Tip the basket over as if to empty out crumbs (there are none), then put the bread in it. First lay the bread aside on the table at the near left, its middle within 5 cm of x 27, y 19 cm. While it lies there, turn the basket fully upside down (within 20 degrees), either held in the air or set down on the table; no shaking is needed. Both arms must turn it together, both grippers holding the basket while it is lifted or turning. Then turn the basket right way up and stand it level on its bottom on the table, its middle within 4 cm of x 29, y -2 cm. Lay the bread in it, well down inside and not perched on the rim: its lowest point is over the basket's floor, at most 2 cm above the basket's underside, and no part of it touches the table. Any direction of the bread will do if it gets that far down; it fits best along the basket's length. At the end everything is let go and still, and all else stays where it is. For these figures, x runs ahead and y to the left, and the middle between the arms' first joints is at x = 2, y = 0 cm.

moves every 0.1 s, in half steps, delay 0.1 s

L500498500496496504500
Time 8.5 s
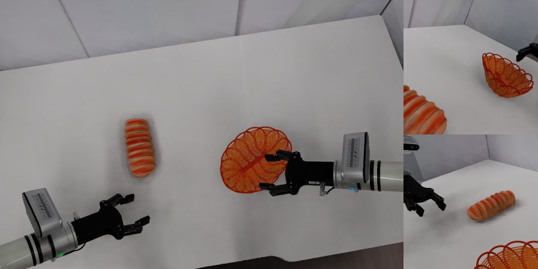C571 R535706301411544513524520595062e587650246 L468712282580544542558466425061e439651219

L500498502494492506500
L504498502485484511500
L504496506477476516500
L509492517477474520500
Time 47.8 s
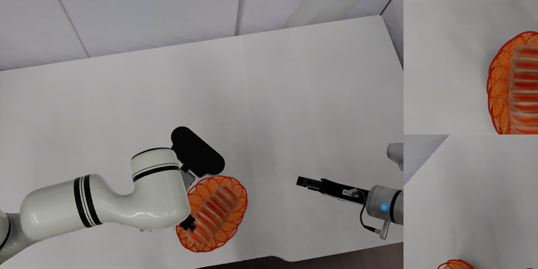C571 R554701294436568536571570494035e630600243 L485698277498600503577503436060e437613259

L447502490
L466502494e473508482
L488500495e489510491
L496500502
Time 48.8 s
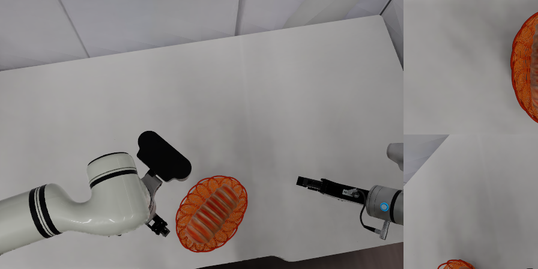C571 R554701294436568536571570494035e630600243 L475698275498600502578503437060e427614255

hold
hold
hold
hold
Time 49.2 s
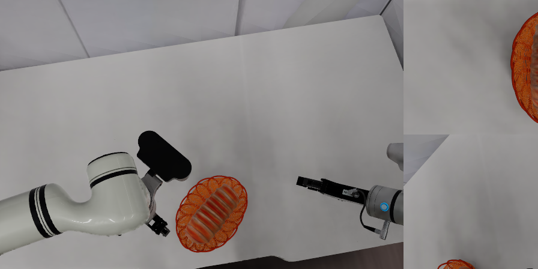C571 R554701294436568536571570494035e630600243 L475698275498600503578503437060e427614255

hold
hold
hold
hold
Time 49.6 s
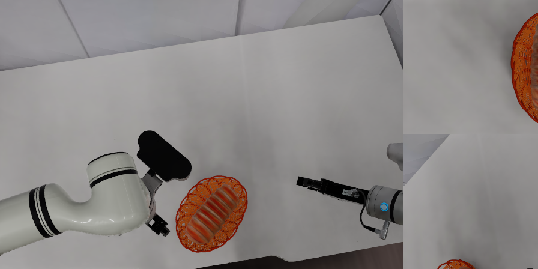C571 R554701294436568536571570494035e630600243 L475698275498600503578503437060e427614255

hold
hold
hold
hold
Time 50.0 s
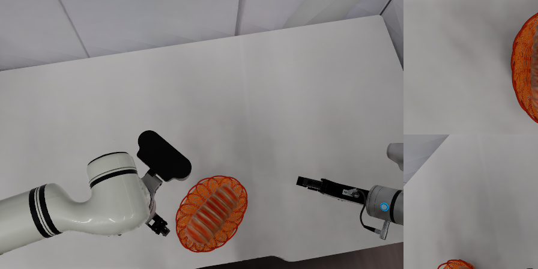C571 R554701294436568536571570494035e630600243 L475698275498600503578503437060e427614255

done
